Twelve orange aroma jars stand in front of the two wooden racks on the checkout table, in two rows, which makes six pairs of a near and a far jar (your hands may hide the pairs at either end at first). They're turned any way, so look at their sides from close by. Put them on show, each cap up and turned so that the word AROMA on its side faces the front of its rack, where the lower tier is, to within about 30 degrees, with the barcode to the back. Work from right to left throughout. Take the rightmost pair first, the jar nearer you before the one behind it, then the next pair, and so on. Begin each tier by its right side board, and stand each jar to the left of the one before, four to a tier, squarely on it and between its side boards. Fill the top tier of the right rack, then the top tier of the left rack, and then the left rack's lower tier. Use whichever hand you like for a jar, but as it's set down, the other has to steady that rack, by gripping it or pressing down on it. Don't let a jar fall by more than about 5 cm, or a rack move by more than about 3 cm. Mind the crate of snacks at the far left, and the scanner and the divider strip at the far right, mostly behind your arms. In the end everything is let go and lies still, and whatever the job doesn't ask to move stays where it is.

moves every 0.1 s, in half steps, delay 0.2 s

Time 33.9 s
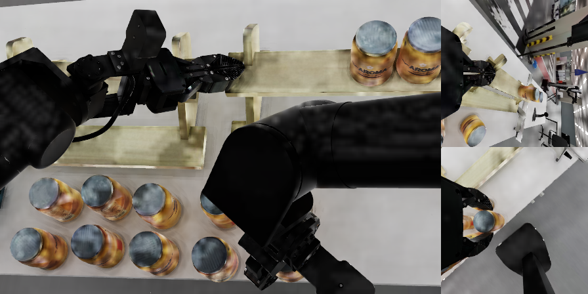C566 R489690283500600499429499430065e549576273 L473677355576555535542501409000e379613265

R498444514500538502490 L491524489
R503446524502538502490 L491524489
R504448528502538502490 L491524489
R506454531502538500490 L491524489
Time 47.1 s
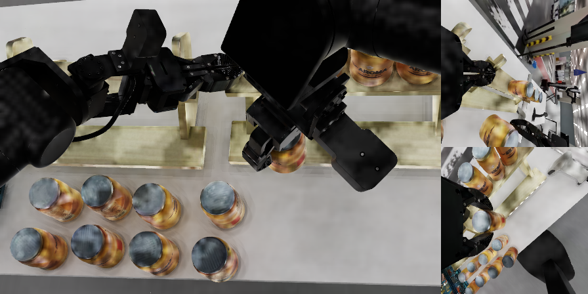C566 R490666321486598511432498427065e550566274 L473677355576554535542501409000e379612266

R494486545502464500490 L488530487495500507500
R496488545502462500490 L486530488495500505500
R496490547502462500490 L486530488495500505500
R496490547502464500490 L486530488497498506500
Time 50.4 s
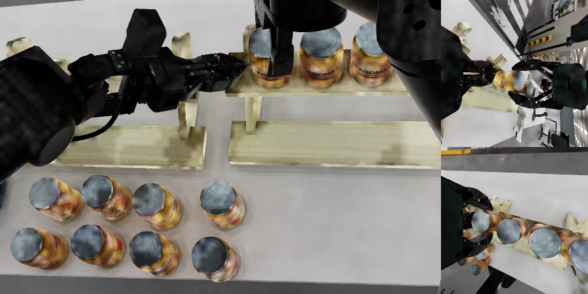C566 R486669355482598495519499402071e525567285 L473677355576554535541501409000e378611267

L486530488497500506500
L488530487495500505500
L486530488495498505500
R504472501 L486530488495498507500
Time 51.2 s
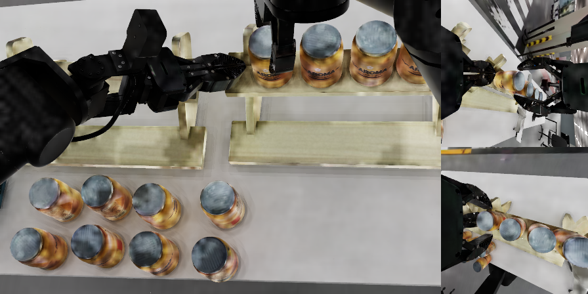C566 R486661356481598496517499401073e528563285 L472677354576556535542500409006e376611267

R494484501501506504500 L485472444494520517540
L492484437495526521540
L493496432495530521534
L491510433495530523521
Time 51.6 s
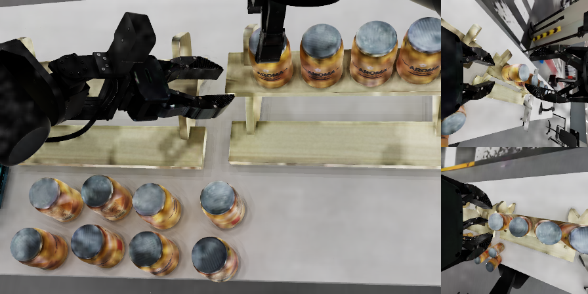C566 R483656355475597497510499401073e531560284 L467674344572566523532499405061e369607267

L490514439497528525509
R475496497499514510500 L492516441497530527500
R447494495498528518500 L492516441497530527500
R434502490499530522500 L495514444501530524500
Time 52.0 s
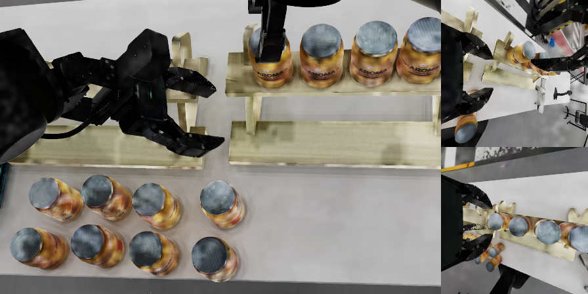C566 R482656356472596498506500400073e532561284 L465677330562578506511499401082e367602271

R434510490501530524500 L497514444501530524500
R440514488501532524500 L494516442501530526500
R440516488503532522500 L495514444503530526500
R440518488505530522460 L494514442505530524500
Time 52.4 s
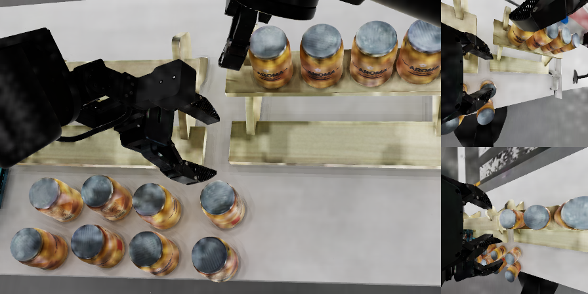C566 R471656355459591506485500401073e534563283 L463680321550587496494499400082e369598274

R440520486505530524460 L492516442505530524500e522490513
R444528487505530524460 L492516441507530525500
R444534487507530521460 L494516438507530523500
R448546487509530521465 L494516436509530523500
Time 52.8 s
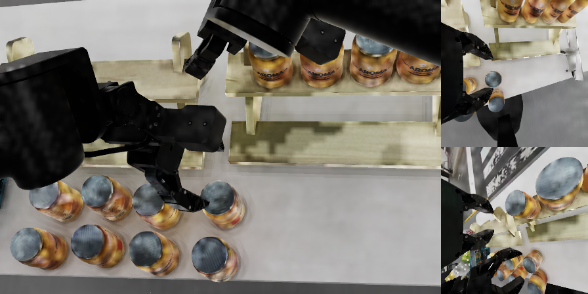C566 R459659354448583521462501407042e538571280 L461683310532594491473500404082e373595278

R452554486509530521475 L490518439509530523500
R472560486504524516491 L494518436509530521500
R486554488504516512500 L491516445511526519500
R493538495503510508500e499542480 L492512455508520515500
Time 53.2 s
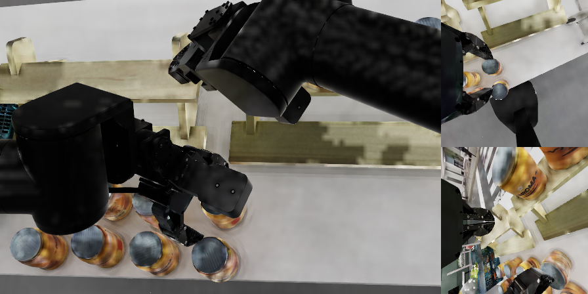C566 R450668354444573539443501418000e539583276 L460686298515599492454500411082e379592281

R497530496 L495510464505514509500
R500522498 L496508472505510507500
R498516498 L497508474505508505500
R496514499 L499504478503506504500
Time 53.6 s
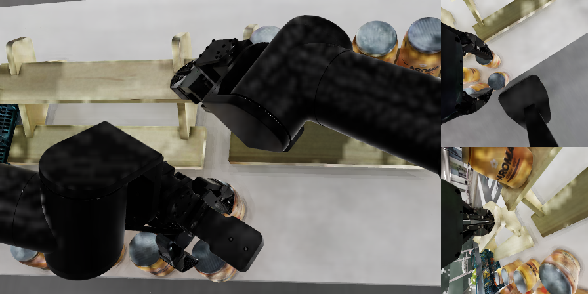C566 R449675353444570544438499421000e539591273 L459689289504600497443499418082e385591283

R496512499 L498504482503506504500
R496512499 L498504484503506504500
R498512498 L498504484503504504500e503512494
R497514496 L498504486502504502500e503512494
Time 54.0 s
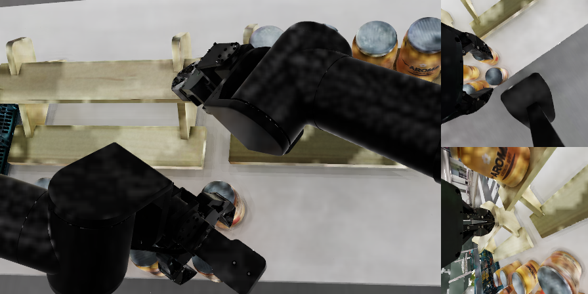C566 R449677353443570544438499422000e538592272 L459690286502600498441499420082e387592283

R499516494 L499506480500504502500
R501514494 L499502490
R501514492 L501500496
R503514492
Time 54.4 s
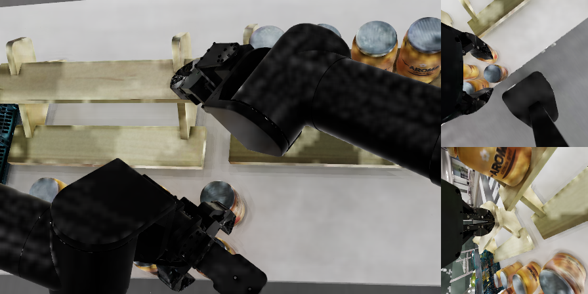C566 R448677354443569544438499422000e538592272 L458691284500600500439500421082e388593282

R503514492
R503514492
R503514492
R503514492
R503514492
R503514492 L502514500
R503514492 L504526501
R503514492 L502542498
R503514492 L500548498
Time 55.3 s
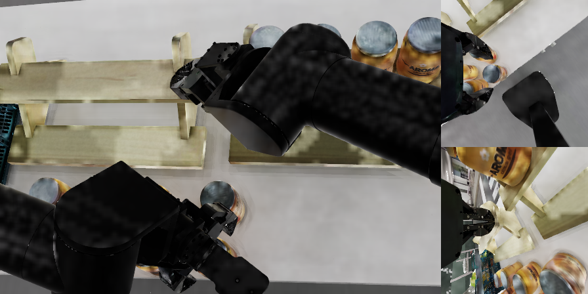C566 R448677354443569544438499422000e538592272 L459692284500600500438500421082e388594282

R503514492 L497540496
R503514492 L498526498
R503514492 L500512498500500500470
R503514492 L500506498500500500470e495512493
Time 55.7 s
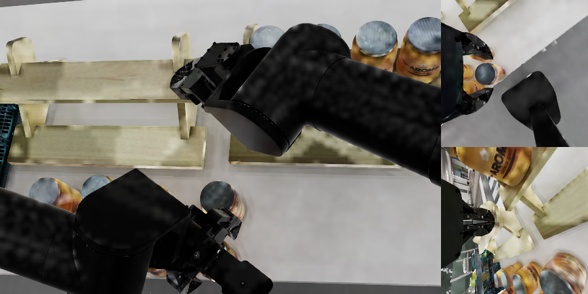C566 R448677354443569544438499422000e538592272 L459699284500600500438500421082e390597280

R503514492 L500502498498500500476e493510493
R503514492 L499504496498498498489
R503514492 L498502498500498498489
R503514492 L498502498500500500489
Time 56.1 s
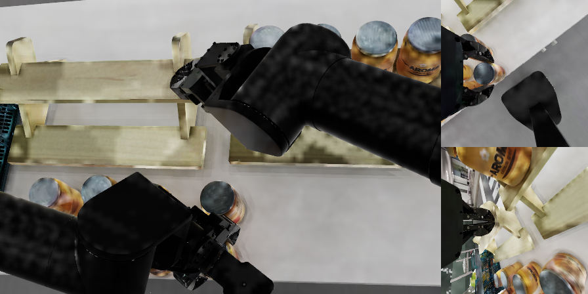C566 R448677354443569544438499422000e538592272 L459700284500600500438500421064e389599279

R503514492 L498480498
R503514492 L498458498
R503514492 L504444501500512498490
R503514492 L505442505500522498490
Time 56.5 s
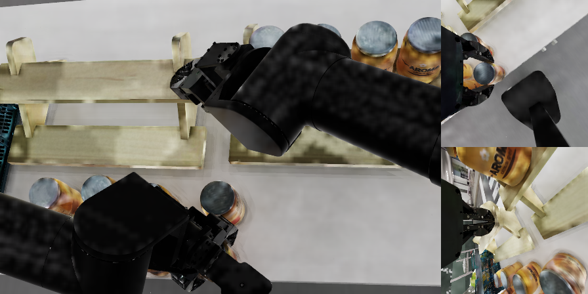C566 R448677354443569544438499422000e538592272 L458697282499600499438499422064e388597280

R503514492 L499446510502532500490
R503514492 L497448510502538500490
R503514492 L494452515502540500490
R503514492 L492454519502540500490
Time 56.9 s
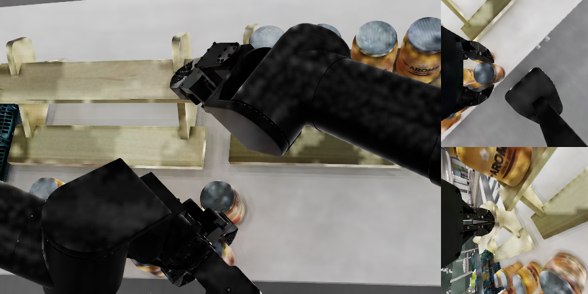C566 R448677354443569544438499422000e538592272 L459688283500600499425499433064e386589284

R503514492 L489456522502538500490e471454510
R503514492 L489458524502538500490e469458506
R503514492 L487464526500538498490
R503514492 L488466530502538498490
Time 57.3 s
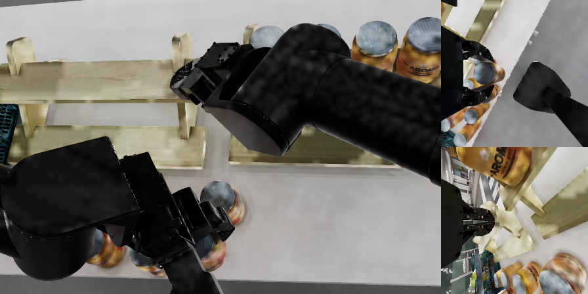C566 R448677354443569544438499422000e538592272 L457679285499600499409499457064e382578287

R503514492 L481472539504536499490
R503514492 L483474537502538502490
R503514492 L481478539502538502490
R503514492 L481480543502538500490
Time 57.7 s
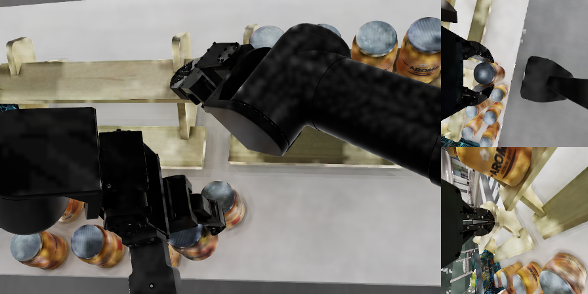C566 R448677354443569544438499422000e538592272 L455673289500600499401500485064e378570288

R503514492 L479486541502536500490
R503514492 L477488543502536500490e494482501
R503514492 L479490539502536500490e498486500
R503514492 L483490541502536500490
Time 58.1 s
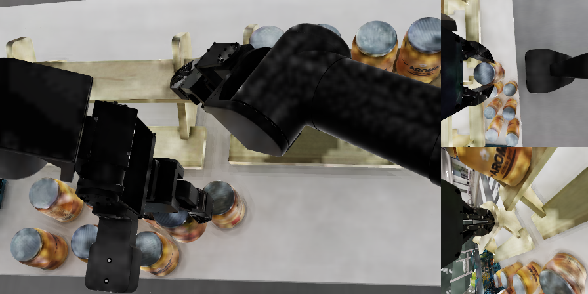C566 R448677354443569544438499422000e538592272 L451670295499600499401500514064e377563289

R503514492 L483488541502538500490
R503514492 L483490539500538500490
R503514492 L481490539500536500490
R503514492 L483490539502536500490e514496502
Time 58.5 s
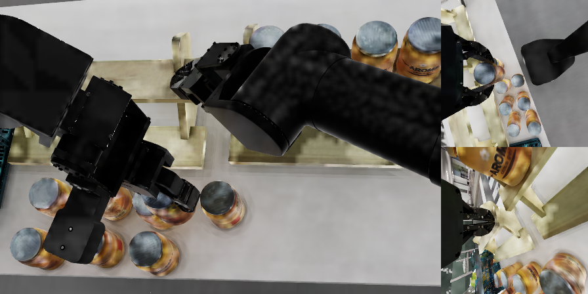C566 R448677354443569544438499422000e538592272 L447669303500600499410500544064e379560289

R503514492 L485490538502536500490e514500502
R503514492 L491488536500536498490
R503514492 L492488533500538498490
R503514492 L491488536500538500490
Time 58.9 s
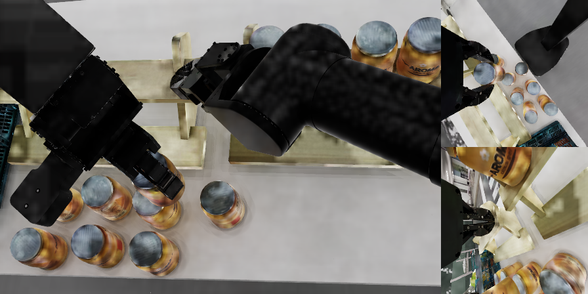C566 R448677354443569544438499422000e538592272 L443668309500600500423500564064e382559290

R503514492 L492488535500536500490
R503514492 L492488535500536500490e510504501
R503514492 L492486535502538498490e504502501
R503514492 L498488531499536496490
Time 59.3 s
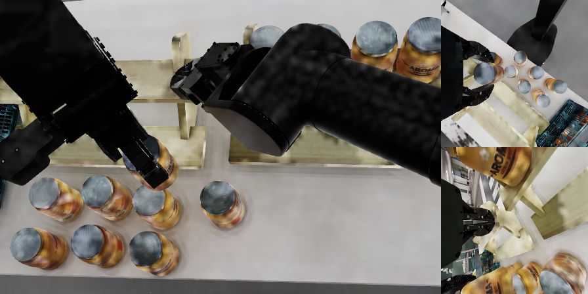C566 R448677354443569544438499422000e538592272 L440667315499600500445499583064e386557291

R503514492 L495490527498538498490
R503514492 L492488533500538500490
R503514492 L494490531500538500490
R503514492 L490490534500538502490
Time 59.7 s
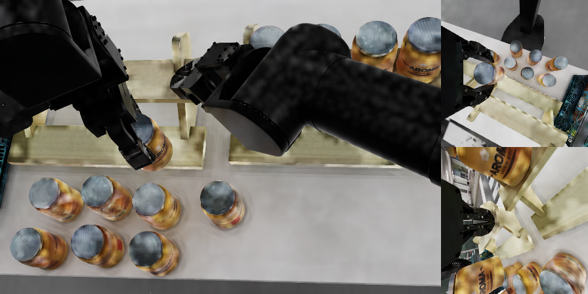C566 R448677354443569544438499422000e538592272 L439665322500600500469500595064e387556291

R503514492 L490490534500540502490
R503514492 L492490535502540500490e492490499
R503514492 L491492538502538500490e490496499
R503514492 L494494533500536500490
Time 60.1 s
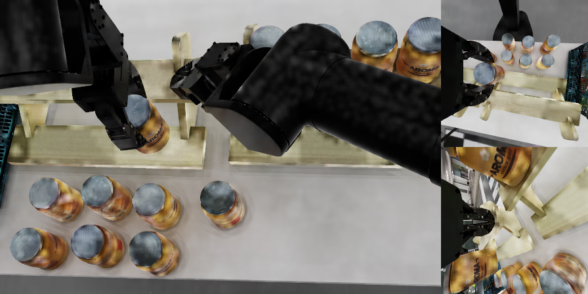C566 R448677354443569544438499422000e538592272 L437663329500600500498500600064e388551290

R503514492 L495492537498538500490
R503514492 L496488545500538500490
R503514492 L494490547502536500490
R503514492 L494492545502536500490e494516501
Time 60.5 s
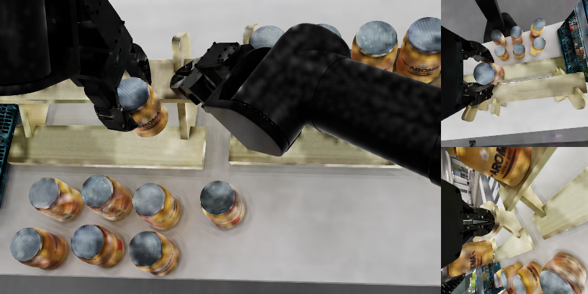C566 R448677354443569544438499422000e538592272 L436662336500600499526501596064e387550290

R503514492 L494492547502538500490e494524501
R503514492 L498494545500536498490
R503514492 L500496546500536500490
R503514492 L496500549500536500490
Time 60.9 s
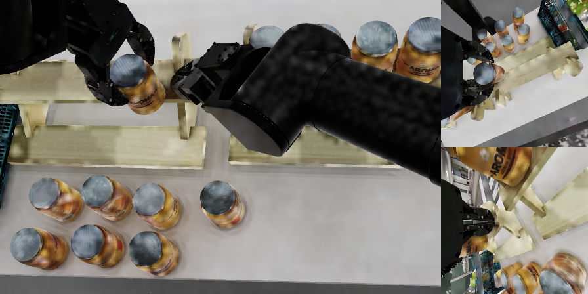C566 R448677354443569544438499422000e538592272 L435660345500600500552500585064e387552290

R503514492 L498502531500520500490
R503514492 L493510525500512500490
R503514492 L499514524500516500490e514544500
R503514492 L499516524500516500490e516546498
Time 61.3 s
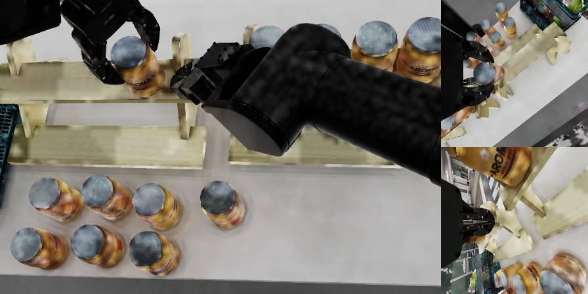C566 R448677354443569544438499422000e538592272 L435661352500600500570500571064e391559291

R503514492 L506516511500506498490
R503514492 L504514503
R503514492 L500514502
R503514492 L500514502
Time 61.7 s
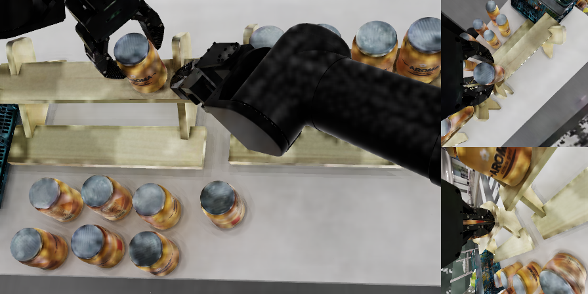C566 R448677354443569544438499422000e538592272 L435664355500600500575500566064e394565291

R503514492 L500514502
R503514492 L500514500
R503514492 L500510500
R503514492 L500506500
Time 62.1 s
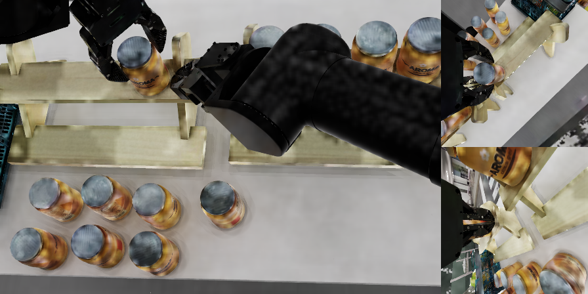C566 R448677354443569544438499422000e538592272 L435666355500600500575500567064e395566291

R503514492 L500506498
R503514492 L500506498
R503514492 L500506498
R503514492 L500506498
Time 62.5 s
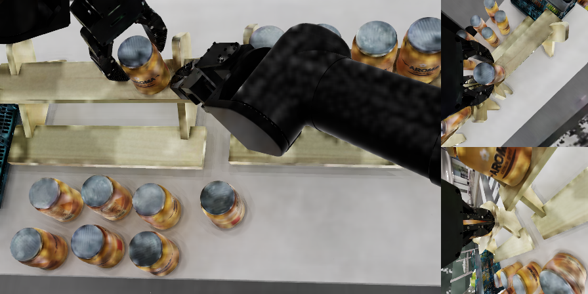C566 R448677354443569544438499422000e538592272 L435666356500600501575500567064e395567291

R503514492 L499506496
R503514492 L499506496
R503514492 L499506496
R503514492 L499506496500500498514
R503514492 L499506496500500498510
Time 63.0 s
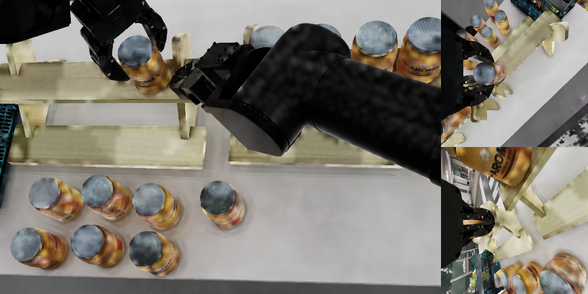C566 R448677354443569544438499422000e538592272 L435666356500600501575500567064e395567290

R503514492 L499504496498500500507
R503514492
R503514492
R503514492
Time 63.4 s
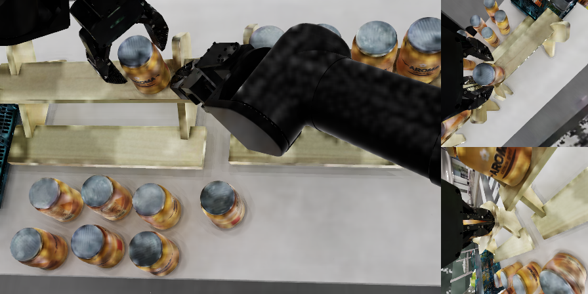C566 R448677354443569544438499422000e538592272 L435667355500600500575500567073e395567290

R503514492
R503514492 L500474500500500500512
R503514492 L500448500500500500512
R503514492 L501416504500498498510
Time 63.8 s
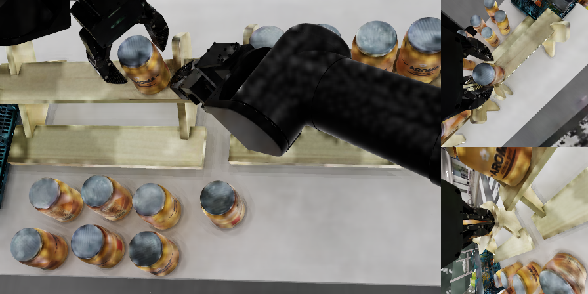C566 R448677354443569544438499422000e538592272 L435667355500600500575500567073e394566290

R503514492 L502404502497494494500
R503514492 L498402482493490491500
R503514492 L493404463488486487500
R503514492 L491456447488486487500
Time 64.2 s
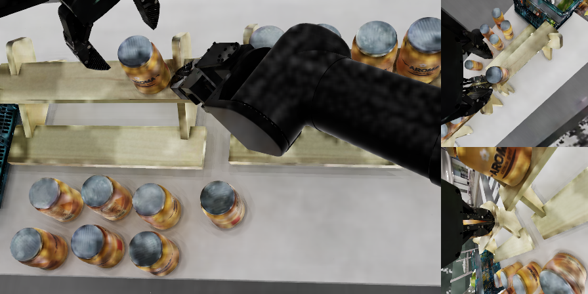C566 R448677354443569544438499422000e538592272 L435650353503600496571500570085e387556290

R503514492 L492504441490488487500
R503514492 L491532433489490489500e440508486
R503514492 L488538439489488489500e444518485
R503514492 L494544440488486487500
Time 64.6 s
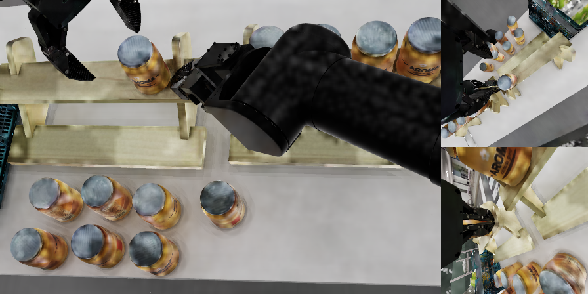C566 R448677354443569544438499422000e538592272 L433646344512599491565499576085e376551288

R503514492 L494548440488488487500
R503514492 L498550442490488487500
R503514492 L502552441490486487500
R503514492 L504552441488488487500
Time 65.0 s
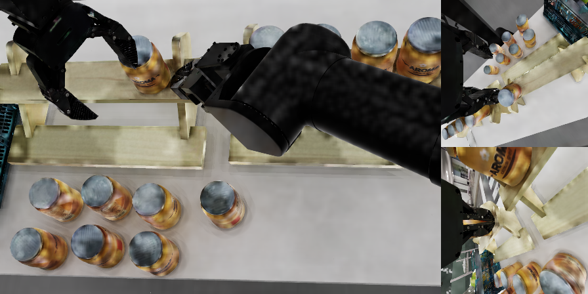C566 R448677354443569544438499422000e538592272 L432654333522596486557499582085e367555286

R503514492 L511554446490488487500
R503514492 L520556449490488487500
R503514492 L521554447490488487500
R503514492 L531552456492488489500
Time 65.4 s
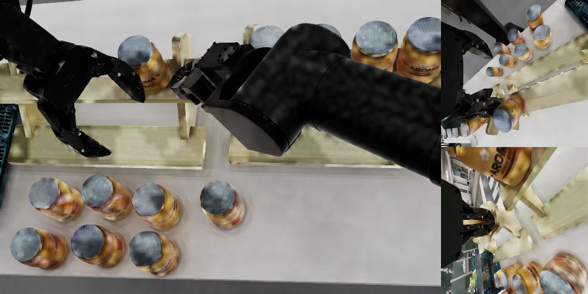C566 R448677354443569544438499422000e538592272 L434664323533593483549499587085e361560283

R503514492 L539550461492490489500
R503514492 L545548462492492489500
R503514492 L546548468495494493500
R503514492 L549546473497496496500
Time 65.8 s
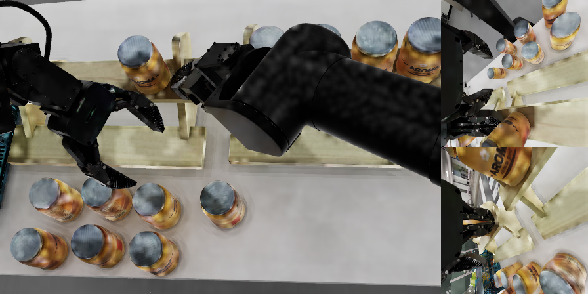C566 R448677354443569544438499422000e538592272 L440674315542589481542499591085e361568282

R503514492 L549540477497498496500
R503514492 L530526486
R503514492 L523522489
R503514492 L525520491
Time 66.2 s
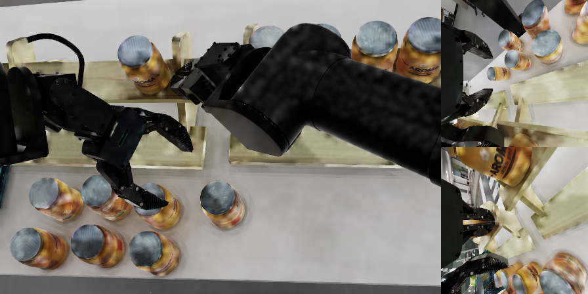C566 R448677354443569544438499421000e538592272 L450683309546587480540500592085e366575283

R503514492 L525520489
R503514492 L519518491
R503514492 L516514496
R503514492 L513512494
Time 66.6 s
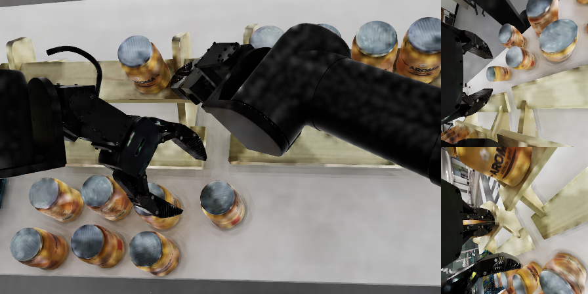C566 R448677354443569544438499421000e538592272 L454686308546587480540499592085e369577284

R503514492 L510510497
R503514492 L510510497
R503514492 L512510496
R503514492 L510510497
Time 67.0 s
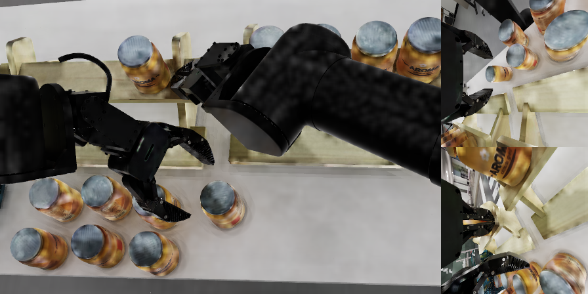C566 R448677354443569544438499421000e538592272 L457688307546587480540500592085e371579284

R503514492 L506506499
R503514492
R503514492
R503514492
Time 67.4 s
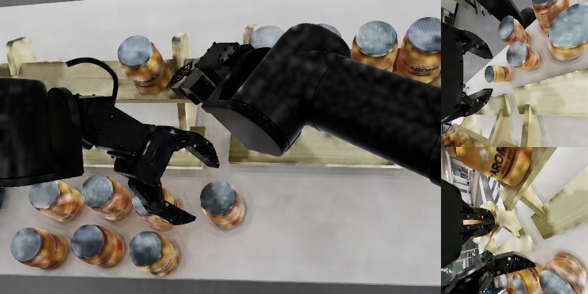C566 R448677354443569544438499421000e538592272 L458690306546587480540500592085e373580284

R503514492
R503514492
R503514492
R503514492
R503514492 L507514495
R503514492 L517528492
R503514492 L524540487
R503514492 L525546489
R503514492 L517536492
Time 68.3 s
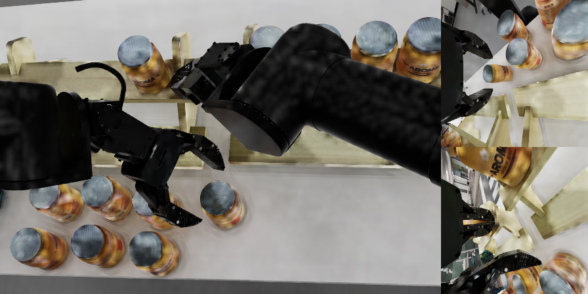C566 R448677354443569544438499421000e538592272 L461693305546587481539500592085e375583284

R503514492 L509526495
R503514492 L504512499500500500467
R503514492 L502504500500500500467
R503514492 L500500500500500500473
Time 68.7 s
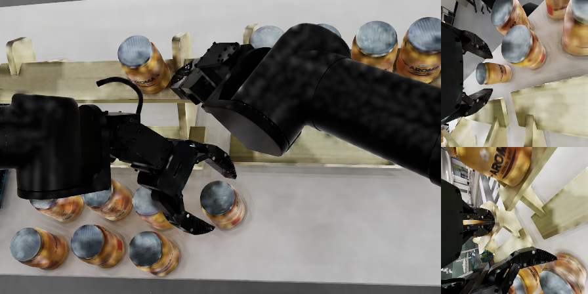C566 R448677354443569544438499421000e538592272 L464700304546587480539500592080e379587284

R503514492 L500500500500500500489
R503514492 L500500500500500500488
R503514492 L500500500500500500488
R503514492 L500472500
R503514492 L500446500
R503514492 L499416504502492498490
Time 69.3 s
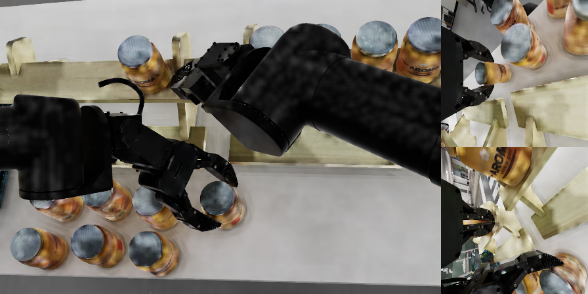C566 R448677354443569544438499421000e538592272 L464699304546587480539500592065e379587284

R503514492 L499400506502482498490
R503514492 L479396507502476498490
R503514492 L463396507502474498490
R503514492 L443424509502474500490
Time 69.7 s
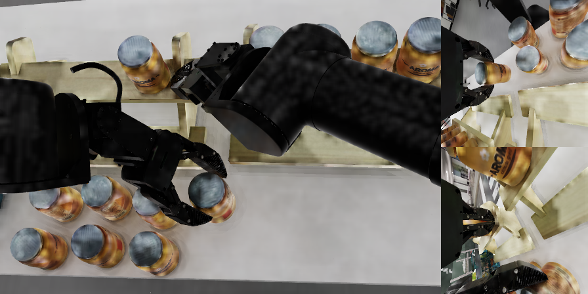C566 R448677354443569544438499421000e538592272 L462685304547587485530501595065e371578284

R503514492 L441448510502478498490
R503514492 L441464508500480498490
R503514492 L435474511500478500490
R503514492 L435478511502478500490
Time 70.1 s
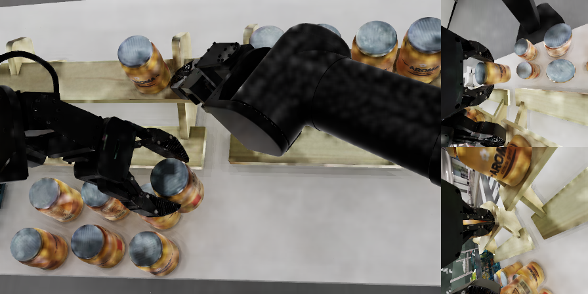C566 R448677354443569544438499421000e538592272 L450672306549587494512500599065e356569279

R503514492 L433482511502476500490e439498451
R503514492 L433484513500476500490e443500451
R503514492 L436482516500476498490
R503514492 L436482520502476498490
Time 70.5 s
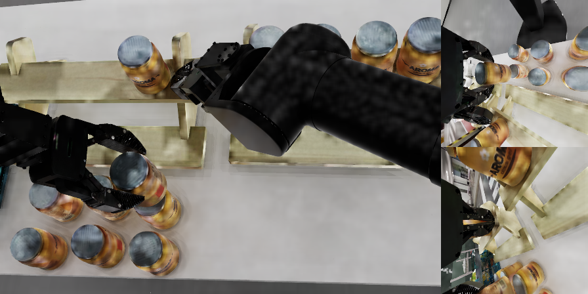C566 R448677354443569544438499421000e538592272 L436669308549587502495500600065e345567271

R503514492 L440482532502476500490
R503514492 L445480543502476500490
R503514492 L450478551502476498490
R503514492 L458480564502474500490
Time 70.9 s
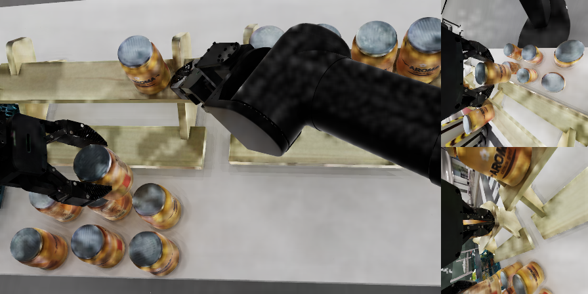C566 R448677354443569544438499421000e538592272 L422666313548587511477501597065e337566263

R503514492 L471480572502474500490
R503514492 L480478577502478500490
R503514492 L490480580502478500490
R503514492 L500482581502476500490
